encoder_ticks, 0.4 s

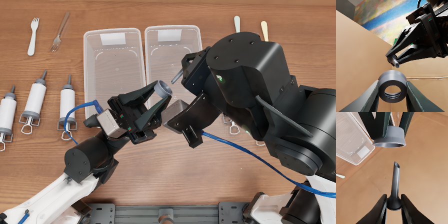R joints 52 91 138 -86 18 -109, 251 -25 470, 70 38 -60, 18 72 67, 19. L joints -36 66 24 84 16 -14, 220 27 415, 41 -64 65, -84 -54 0, 32. Camera 22 35 892, 32 -4 -95, -1 -100 4
2639,3087,3619,1071,2250,805,19,1635,2801,2320,3009,2225,1892,32

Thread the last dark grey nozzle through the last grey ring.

2639,3094,3631,1063,2249,805,11,1626,2792,2326,3011,2232,1897,25
